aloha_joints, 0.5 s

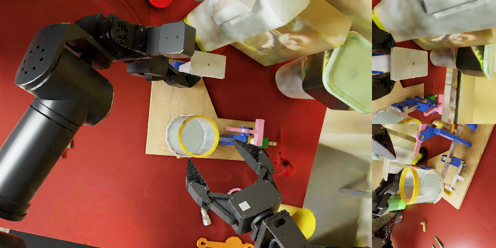R joints 56 -153 -41 -133 56 12 42, 426 28 194, 57 43 -70, -61 79 -1, 92. L joints -39 25 -25 -72 5 20 -70, 575 72 128, 18 -85 -50, -98 -20 0, 30. Camera 366 336 868, 12 -35 -93, 28 -89 37
[-0.679, 0.437, -0.440, -1.265, 0.090, 0.345, -1.220, 0.32, 0.984, -2.668, -0.713, -2.327, 0.970, 0.211, 0.726, 0.99]

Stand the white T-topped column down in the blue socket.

[-0.679, 0.435, -0.441, -1.260, 0.090, 0.338, -1.219, 0.49, 0.984, -2.668, -0.713, -2.327, 0.970, 0.211, 0.726, 1.00]
